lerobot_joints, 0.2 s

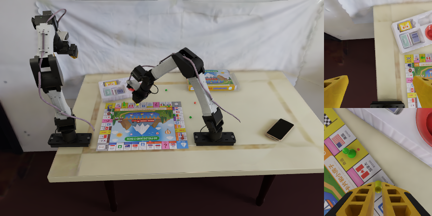R joints 53 120 79 -19 0 0, 299 45 34, 30 39 -87, 80 -60 0, 8. L joints 12 76 99 -85 7 12, 270 389 329, 48 -1 -87, -3 -100 0, 94. Camera -917 -80 923, 79 -1 -61, -1 -100 0
{"right_j1.pos": 52.7, "right_j2.pos": 120.5, "right_j3.pos": 78.8, "right_j4.pos": -18.9, "right_j5.pos": 0.5, "right_j6.pos": -0.4, "right_grip.pos": 8, "left_j1.pos": 12.3, "left_j2.pos": 75.6, "left_j3.pos": 98.5, "left_j4.pos": -84.7, "left_j5.pos": 7.2, "left_j6.pos": 12.3, "left_grip.pos": 100}

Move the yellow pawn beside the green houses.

{"right_j1.pos": 52.6, "right_j2.pos": 116.7, "right_j3.pos": 79.6, "right_j4.pos": -23.2, "right_j5.pos": 0.5, "right_j6.pos": -0.5, "right_grip.pos": 2, "left_j1.pos": 12.3, "left_j2.pos": 75.6, "left_j3.pos": 98.5, "left_j4.pos": -84.7, "left_j5.pos": 7.2, "left_j6.pos": 12.3, "left_grip.pos": 100}
